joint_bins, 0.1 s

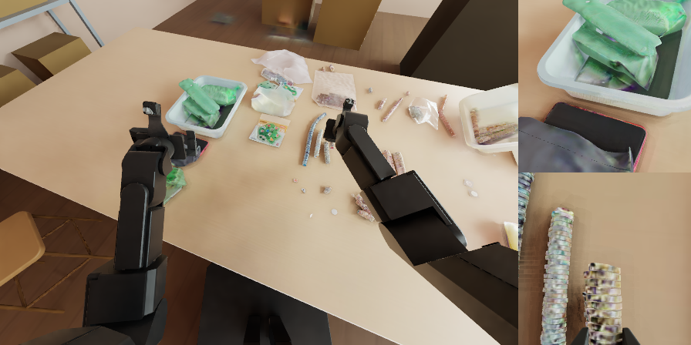R joints -28 17 25 -76 -21 -35 68, 657 -258 69, 47 -13 -87, -28 -96 0, 17. L joints 1 -10 2 114 3 1 -51, 561 265 196, 91 8 -41, 4 -99 -12, 99. Torso joints 60. Base. Camera 218 25 562, 50 0 -86, -1 -100 0

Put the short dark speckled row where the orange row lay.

129 133 125 128 124 133 126 3 128 128 128 128 128 128 128 252 128 128 128 128
